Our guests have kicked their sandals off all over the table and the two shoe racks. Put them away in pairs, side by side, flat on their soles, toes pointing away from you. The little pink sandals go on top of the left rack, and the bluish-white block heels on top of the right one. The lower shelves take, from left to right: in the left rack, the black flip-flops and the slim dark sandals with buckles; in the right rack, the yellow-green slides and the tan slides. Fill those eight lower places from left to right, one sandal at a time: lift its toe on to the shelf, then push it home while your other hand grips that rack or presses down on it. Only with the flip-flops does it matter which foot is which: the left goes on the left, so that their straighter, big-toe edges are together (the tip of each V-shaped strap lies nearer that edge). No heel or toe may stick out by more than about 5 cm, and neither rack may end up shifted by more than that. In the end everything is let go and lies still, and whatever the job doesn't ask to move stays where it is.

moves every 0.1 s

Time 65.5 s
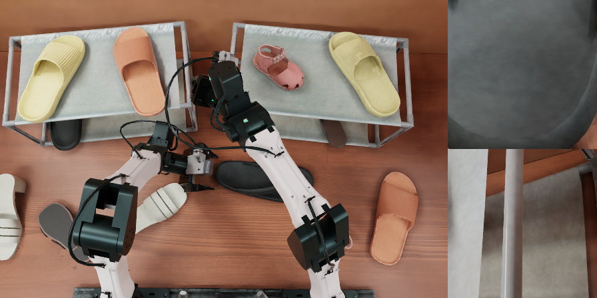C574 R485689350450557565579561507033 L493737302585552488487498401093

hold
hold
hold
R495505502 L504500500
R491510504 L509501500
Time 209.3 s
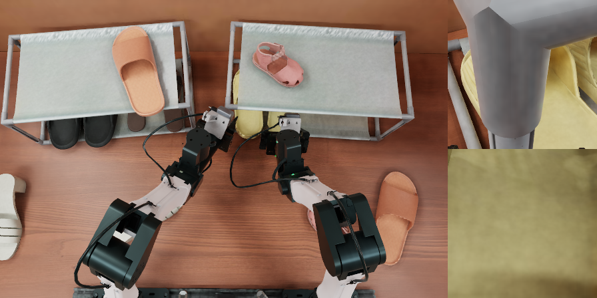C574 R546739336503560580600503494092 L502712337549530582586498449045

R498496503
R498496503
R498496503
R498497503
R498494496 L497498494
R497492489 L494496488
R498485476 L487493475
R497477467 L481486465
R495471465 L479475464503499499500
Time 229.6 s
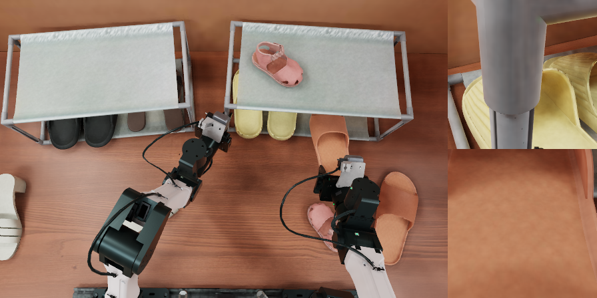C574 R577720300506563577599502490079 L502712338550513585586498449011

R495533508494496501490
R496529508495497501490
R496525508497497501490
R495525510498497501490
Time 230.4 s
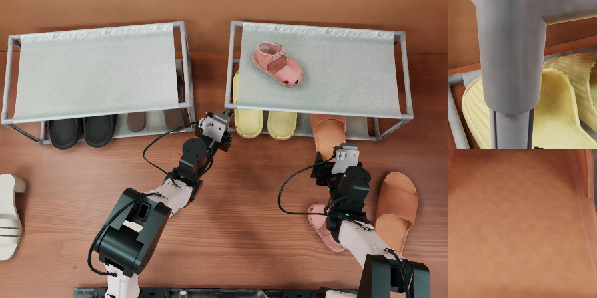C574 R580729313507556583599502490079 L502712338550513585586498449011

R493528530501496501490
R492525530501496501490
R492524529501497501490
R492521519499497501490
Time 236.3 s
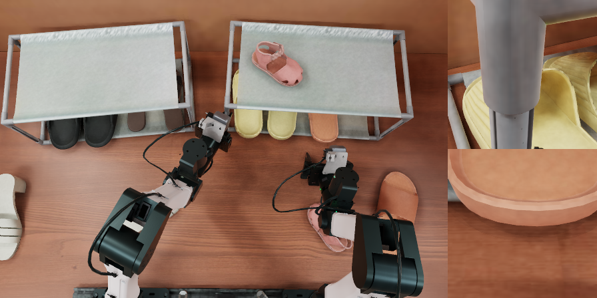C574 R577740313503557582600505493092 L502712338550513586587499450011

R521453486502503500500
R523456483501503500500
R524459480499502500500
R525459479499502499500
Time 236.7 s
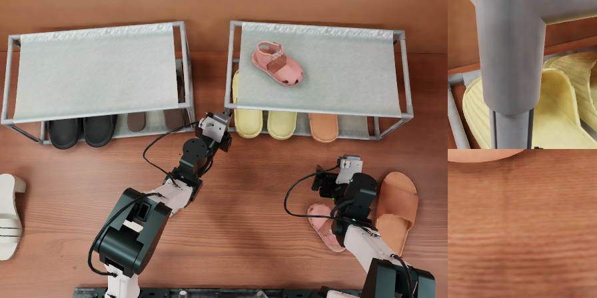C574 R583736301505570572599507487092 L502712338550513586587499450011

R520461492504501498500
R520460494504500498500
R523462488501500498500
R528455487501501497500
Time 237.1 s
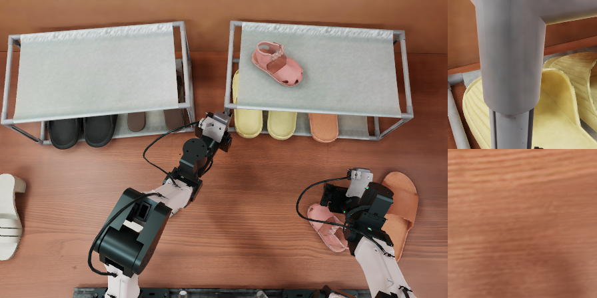C574 R587736288503580559598509483092 L502712338550513586587499450011

R525451503508500495500
R525453502507500495500
R526457493503500496500
R531456487501501495500
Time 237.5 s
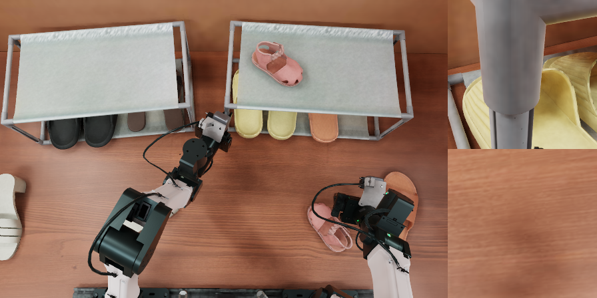C574 R592732278502587550597510478092 L502712338550513586587499450011

R527456499506500493500
R528458498506499493500
R529460491502500494500
R533459485500501494500
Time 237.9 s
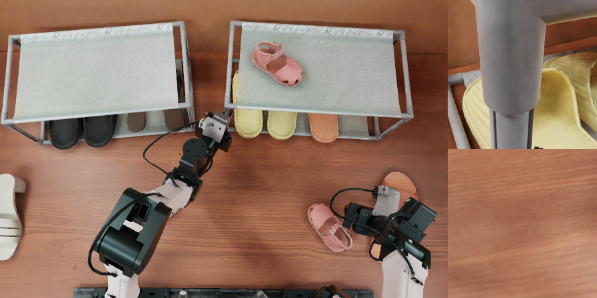C574 R596728269500592539596511474092 L502712338550513586587499450011

R530460496504499492500
R531462495504499491500
R531463488501499492500
R535463481498500493500
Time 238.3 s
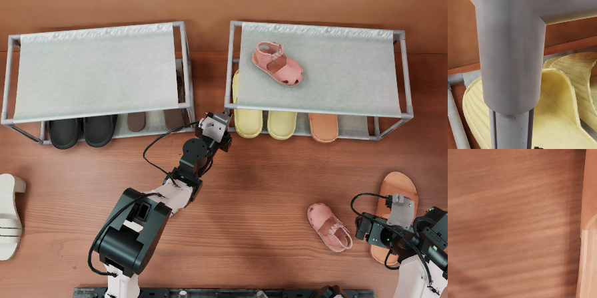C574 R601723260498595531595512472092 L502712338550513586587499450011

R532467490501499491500
R533471489500499491500
R531473484498500492500
R533473483497501491500
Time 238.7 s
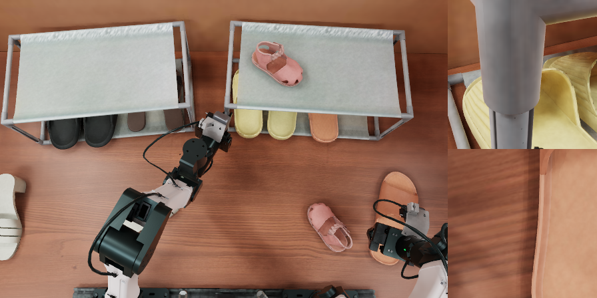C574 R606719252496597523594512469092 L502712338550513586587499450011

R532475487498500490500
R529476490499499490500
R526478492500500491500
R525479494501500491500
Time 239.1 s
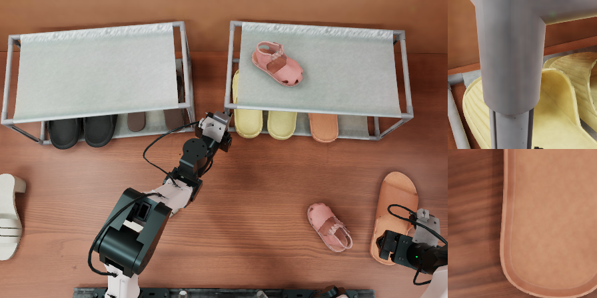C574 R610717247495598517594510468092 L502712338550513586587499450011

R524479496501500491500
R522480497501500491500
R522480498502500491500
R522480497502500491500
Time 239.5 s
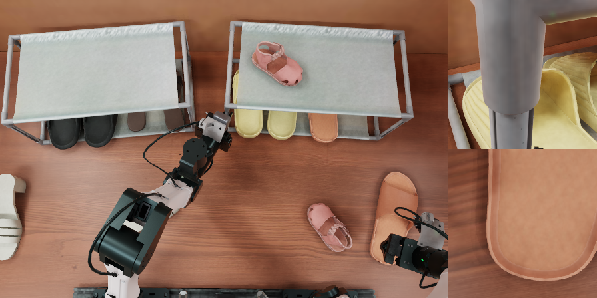C574 R611716244495599514594510468092 L502712338550513586587499450011

R522481497502501491500
R520482500502500490500
R518482502503500490500
R517482503503500491500
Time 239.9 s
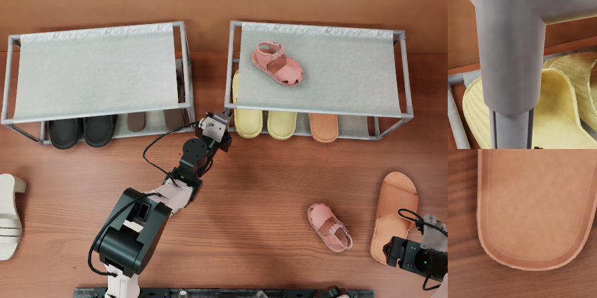C574 R612716242495599512594509468092 L502712338550513586587499450011

R517482504504501491500
R518482505504501491500
R517483505504501491500
R513486503503501493500
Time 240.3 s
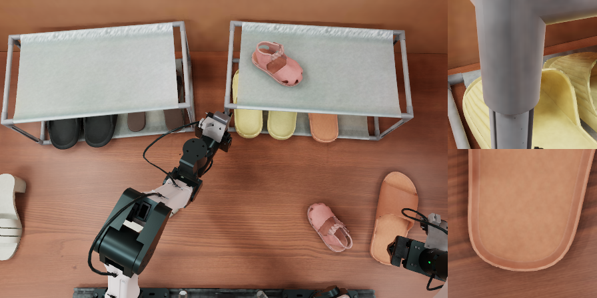C574 R615714243498599513594506468092 L502712338550513586587499450011

R508491501502500495500
R505493501502500496500
R503495502502500497500
R502497501
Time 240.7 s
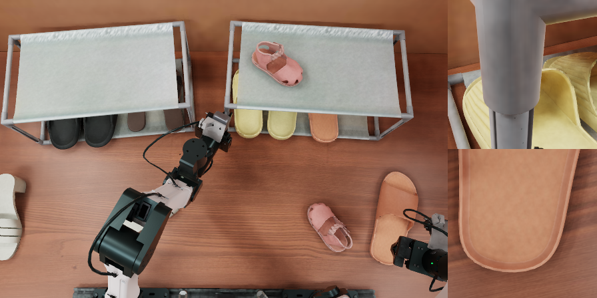C574 R616712243501599515595503468092 L502712338550513586587499450011

hold
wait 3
R497513495
R494527489
R486541483
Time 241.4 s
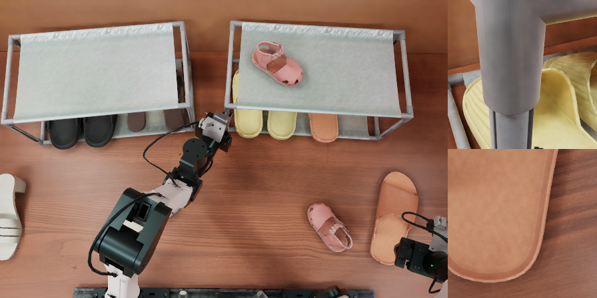C574 R618715242507598517594499467092 L502712338550513586587499450011

R480549481498499506500
R480548484498498505500
R480544486498498505500
R482534489499498505500
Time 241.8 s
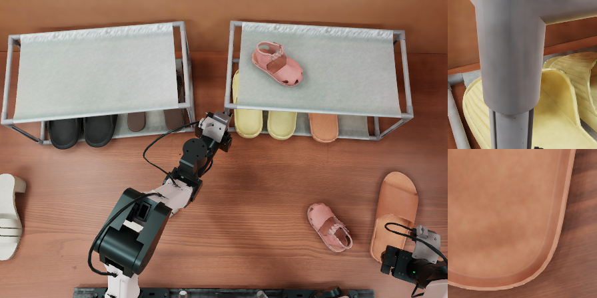C574 R616727237507599516594499467092 L502712338550513586587499450011

R484530491499499505500
R485529494499499505500
R483529494499499506500
R483526494499500507500
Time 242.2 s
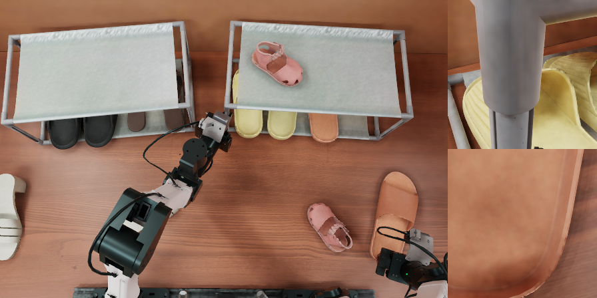C574 R616733236509598516594497467092 L502712338550513586587499450011

R483524495499500508500
R484522497499500508500
R484522498499499507500
R484522498499499507500
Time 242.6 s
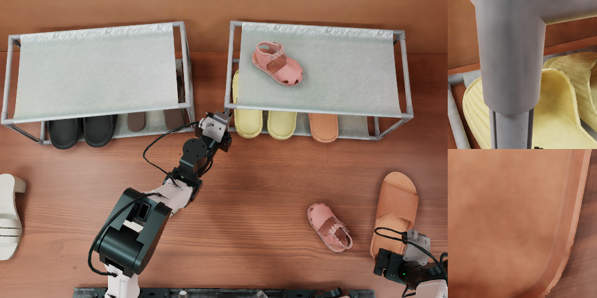C574 R616736236509598516594497467092 L502712338550513586587499450011

R483522497499499507500
R482522497498499508500
R482519497499500508500
R483516497499500507500
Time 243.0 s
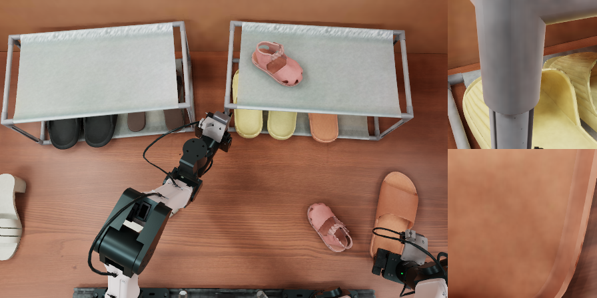C574 R616739236508598516594498467092 L502712338550513586587499450011

R483514498499500507500
R483514498499500507500
R483513497499500507500
R483513497499500507500
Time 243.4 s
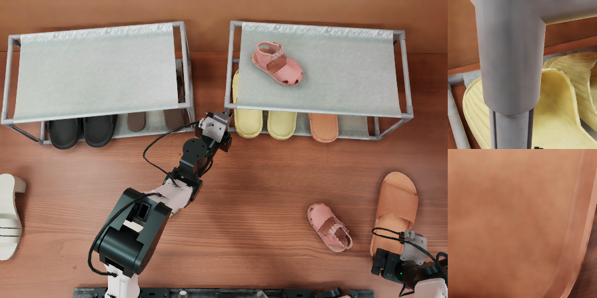C574 R616739236508598516595498467092 L502712338550513586587499450011

R485512497499500506500
R485511497499500506500
R486510496498500506500
R487510496498500505500
R487509497498500505500
R487509496498500505500
R487509496498500505500
R488509496498500505500
R487509496498500505500
R487509496498500505500
R487509496498500505500
R488509496498500505500
R488509496498500505500
R488509496498500505500
R489509501498500505500
R490510505498500505500
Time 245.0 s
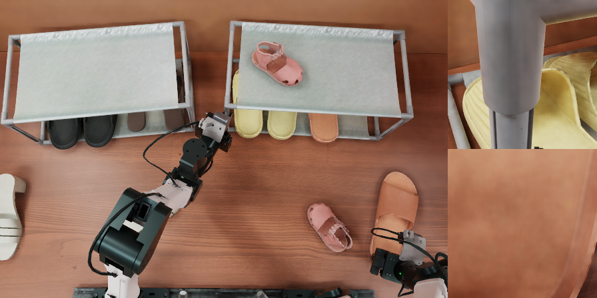C574 R615740236507598517594499467092 L502712338550513586587499450011

R492510510498500505500
R493509514499500504500
R495509515499501504500
R496509515499501504500
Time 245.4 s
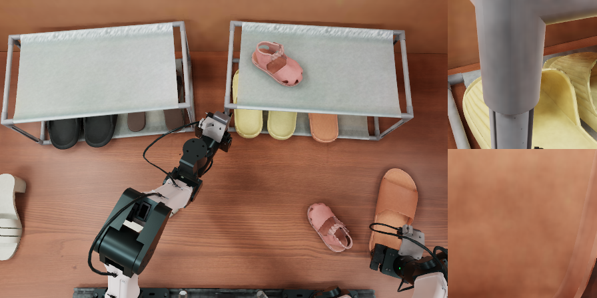C574 R615740240506598516595500468092 L502712338550513586587499450011

R498509516499501503500
R499509516499501503500
R499509514499502502500
R499509513
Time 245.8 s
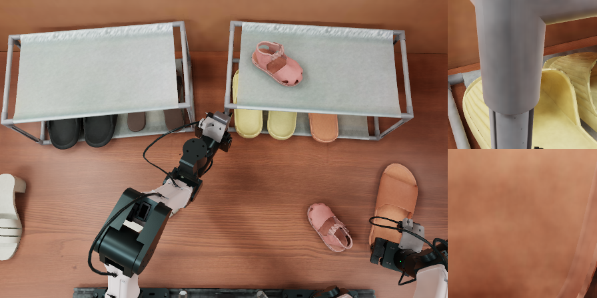C574 R616740244504599517595501469092 L502712338550513586587499450011

R499509509
R499509506
R499509504
R499508504
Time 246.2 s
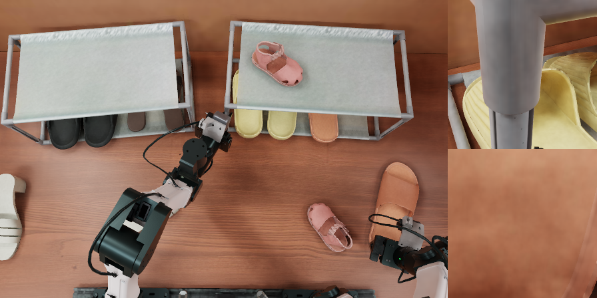C574 R615740245504598517595502468092 L502712338550513586587499450011

R498508500498501501467
R498507495498501501467
R498502493498501500485
R498501495499501500492
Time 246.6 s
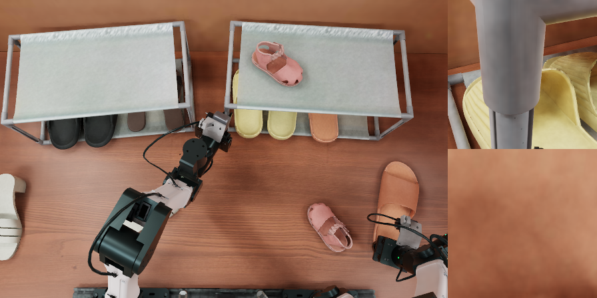C574 R615743245502599517595503468068 L502712338550513586587499450011

R498496496499500500493
R498491496499500500493
R499483497
R502476498
R507468501501501496490
